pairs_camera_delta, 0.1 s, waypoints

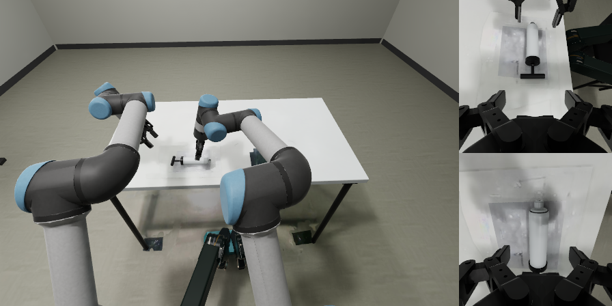R -150 -5 1093, -24 68 69, 2 71 -70, 85. L -351 -55 1060, 54 69 48, 2 56 -83, 85. Camera 865, 0 -70 -72

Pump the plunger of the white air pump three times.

R: position x=+6 y=-25 z=-23 rotation rx=+0.2 ry=+0.4 rz=-0.2 grip=-1 | L: position x=+1 y=-1 z=+0 rotation rx=+0.6 ry=-0.2 rz=+0.5 grip=+1
